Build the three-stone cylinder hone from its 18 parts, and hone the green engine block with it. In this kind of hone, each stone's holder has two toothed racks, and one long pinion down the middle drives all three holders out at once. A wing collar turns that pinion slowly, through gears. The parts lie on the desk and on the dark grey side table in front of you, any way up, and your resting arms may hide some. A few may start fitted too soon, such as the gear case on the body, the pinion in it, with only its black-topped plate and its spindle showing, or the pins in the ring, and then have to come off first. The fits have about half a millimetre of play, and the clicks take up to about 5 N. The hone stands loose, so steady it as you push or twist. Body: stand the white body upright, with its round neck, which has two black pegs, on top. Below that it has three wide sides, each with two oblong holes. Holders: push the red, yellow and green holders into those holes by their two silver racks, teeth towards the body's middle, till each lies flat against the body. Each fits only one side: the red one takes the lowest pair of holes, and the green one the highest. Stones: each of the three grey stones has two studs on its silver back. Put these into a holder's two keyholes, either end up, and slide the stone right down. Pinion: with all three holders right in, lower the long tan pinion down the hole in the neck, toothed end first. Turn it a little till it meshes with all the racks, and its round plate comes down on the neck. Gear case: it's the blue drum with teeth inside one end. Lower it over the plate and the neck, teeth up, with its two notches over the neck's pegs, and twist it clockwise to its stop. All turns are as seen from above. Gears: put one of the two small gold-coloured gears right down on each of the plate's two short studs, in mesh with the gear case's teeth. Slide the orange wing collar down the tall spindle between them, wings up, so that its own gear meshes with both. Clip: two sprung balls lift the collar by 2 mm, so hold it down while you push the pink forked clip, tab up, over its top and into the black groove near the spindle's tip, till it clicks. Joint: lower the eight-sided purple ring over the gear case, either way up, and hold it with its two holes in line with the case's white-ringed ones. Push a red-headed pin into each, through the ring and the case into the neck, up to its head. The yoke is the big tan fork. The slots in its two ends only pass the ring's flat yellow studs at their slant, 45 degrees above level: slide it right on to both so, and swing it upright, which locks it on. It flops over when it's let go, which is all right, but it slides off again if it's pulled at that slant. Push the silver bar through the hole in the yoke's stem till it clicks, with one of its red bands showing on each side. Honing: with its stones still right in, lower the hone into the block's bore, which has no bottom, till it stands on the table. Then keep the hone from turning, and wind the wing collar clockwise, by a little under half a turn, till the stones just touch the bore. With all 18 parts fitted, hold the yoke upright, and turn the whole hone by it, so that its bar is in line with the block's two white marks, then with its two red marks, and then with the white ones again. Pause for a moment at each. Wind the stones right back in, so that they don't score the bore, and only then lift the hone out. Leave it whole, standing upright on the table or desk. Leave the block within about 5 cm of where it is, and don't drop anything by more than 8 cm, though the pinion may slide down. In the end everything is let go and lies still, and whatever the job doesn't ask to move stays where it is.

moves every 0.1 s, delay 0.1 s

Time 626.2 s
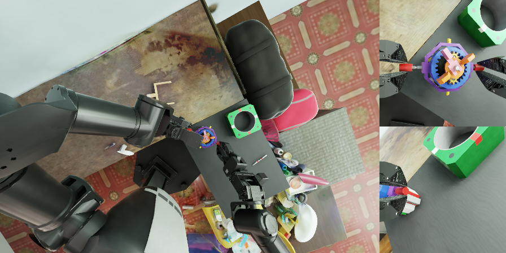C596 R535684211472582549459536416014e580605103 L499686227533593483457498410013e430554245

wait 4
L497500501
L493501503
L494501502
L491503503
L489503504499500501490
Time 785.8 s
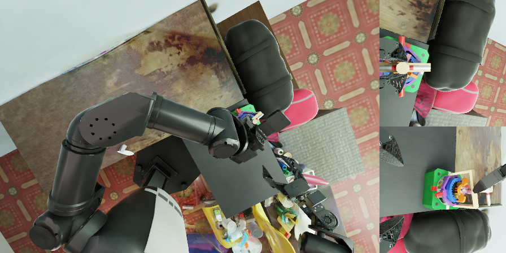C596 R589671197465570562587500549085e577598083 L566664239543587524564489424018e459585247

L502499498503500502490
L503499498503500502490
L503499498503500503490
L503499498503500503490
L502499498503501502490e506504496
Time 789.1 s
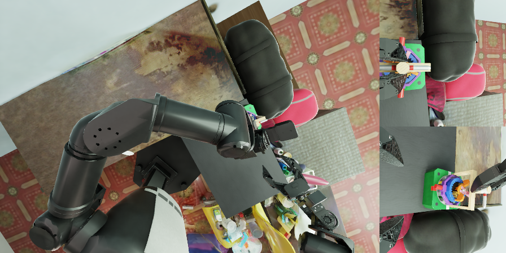C596 R589671197465570562587500549085e577598083 L567664237545588517535500406018e463582244

L500499500500516500490
L500499500499516500490
L500499500499516500490
L500499500500515500490
L500500499500515500490
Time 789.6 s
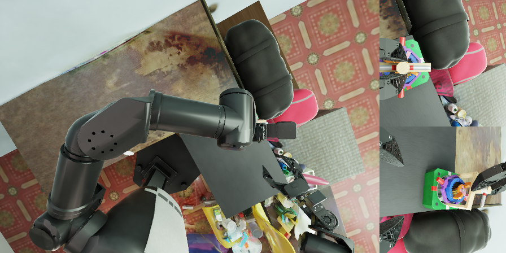C596 R589671197465570562587500549085e577598083 L567664237548588502505500400018e462579244

L500500499500516500490
L500499499500516500490
L500499499500516500490
L500500499500516500490
L500500499500516500490
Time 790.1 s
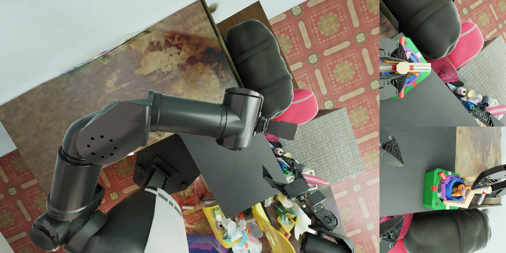C596 R589671197465570562587500549085e577598083 L567664236547588488475500403018e463577243

L500500499500516500490
L500500499499516500490
L500500499499516500490
L500500499500516500490
L500500499500516500490
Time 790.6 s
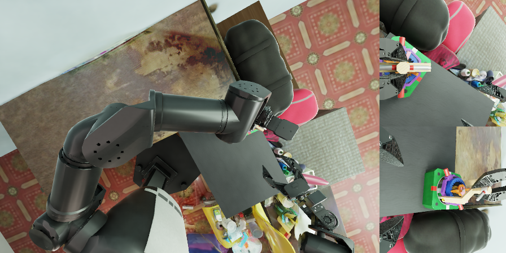C596 R589671197465570562587500549085e577598083 L567664236541588474447500415018e464577242

L500500499500516500490e504510500
L500500499500516500490e505513500
L501500498499515500490
L500500499499515500490
L500500499499516500490
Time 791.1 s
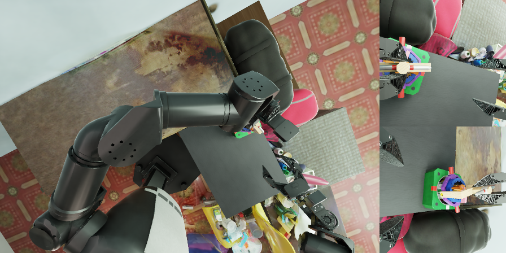C596 R589671197465570562587500549085e577598083 L567664236531588464424500435018e467582240

L500500499499516500490
L500501499499516500490
L500501499499516500490
L501501499499508500490
hold
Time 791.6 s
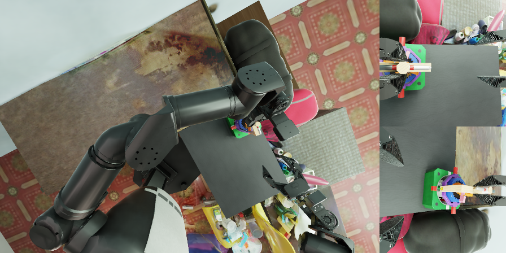C596 R589671197465570562587500549085e577598083 L567664235520588456409500459018e473589236

hold
hold
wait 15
L500500500500493500490
L500500500500487500490
L499499501501485500490
